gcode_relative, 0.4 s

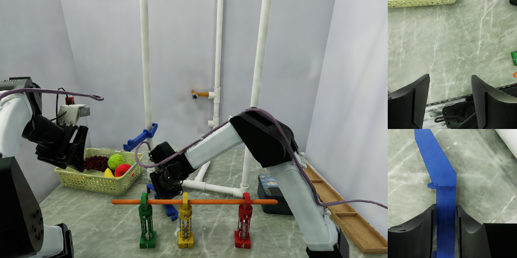R 307 118 18, 55 40 -73, 59 -80 0, 22. L 173 332 230, 65 -16 -74, -24 -97 0, 52. Camera -321 -11 520, 94 3 -35, 3 -100 0

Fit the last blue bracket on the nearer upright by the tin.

T1 G91 G1 X-4.6 Y-3.8 Z37.5 A4.4 B4.0 C-3.0 S0.0
T2 G91 G1 X0.0 Y0.0 Z0.0 A0.0 B0.0 C0.0 S51.8
